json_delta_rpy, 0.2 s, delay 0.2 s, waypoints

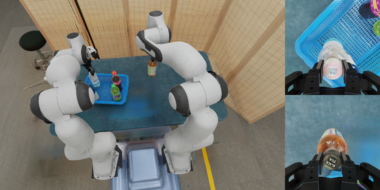R 562 -119 337, 0 1 -100, -100 2 0, 28. L 545 332 240, -2 0 -100, -76 -65 2, 29. Camera -174 -16 1162, 48 -2 -88, -6 -100 -2

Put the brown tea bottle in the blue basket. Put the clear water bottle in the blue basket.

{"right": {"position": {"x": -0.1, "y": 0.2, "z": -0.1}, "rotation": {"roll": 0.0, "pitch": 0.1, "yaw": 0.1}, "grip": 0.00}, "left": {"position": {"x": 2.8, "y": -1.9, "z": -42.4}, "rotation": {"roll": 0.5, "pitch": -1.1, "yaw": -0.3}, "grip": 0.00}}
